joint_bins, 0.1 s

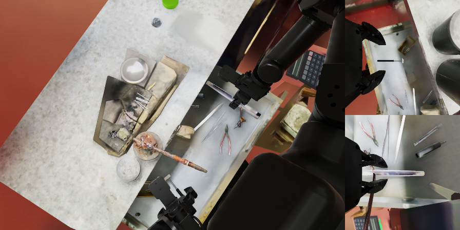R joints -69 -79 141 -114 -107 2 -31, 126 -380 -204, 5 -1 -100, -8 -100 0, 41. L joints -55 52 -110 -141 114 9 80, 145 98 -65, 13 -5 -99, -34 -94 0, 91. Camera 212 8 875, 10 -17 -98, -86 -51 0

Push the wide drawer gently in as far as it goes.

121 115 126 118 132 140 124 101 128 128 128 128 128 128 128 219
